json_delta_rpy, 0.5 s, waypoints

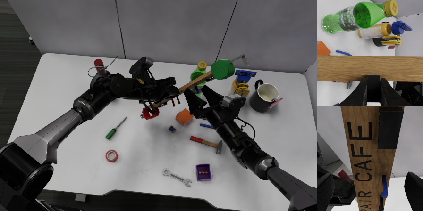R 388 -76 290, 77 64 3, 54 -63 -56, 78. L 385 -5 277, 37 -70 -61, 7 -63 77, 14. Camera -4 -7 938, 46 5 -89, 12 -99 0

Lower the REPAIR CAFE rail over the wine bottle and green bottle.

{"right": {"position": {"x": 19.9, "y": 14.1, "z": -1.1}, "rotation": {"roll": -0.6, "pitch": 1.1, "yaw": -0.5}}, "left": {"rotation": {"roll": 0.0, "pitch": 0.1, "yaw": 0.1}, "grip": 0.00}}
